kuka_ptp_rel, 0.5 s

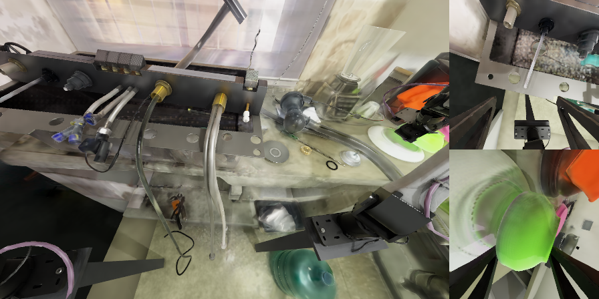R joints -55 129 92 -11 20 -71, 282 -895 86, 8 -71 -70, 12 -69 72, 74. L joints 14 74 90 -80 6 11, 271 442 314, 45 -1 -89, 1 -100 2, 90. Camera -17 -15 463, 59 -13 -80, -13 -99 6

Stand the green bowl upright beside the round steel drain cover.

R: PTP_REL {A1 1.64, A2 -11.24, A3 -4.83, A4 -7.06, A5 1.61, A6 14.53}
R: GRIP(57.9)
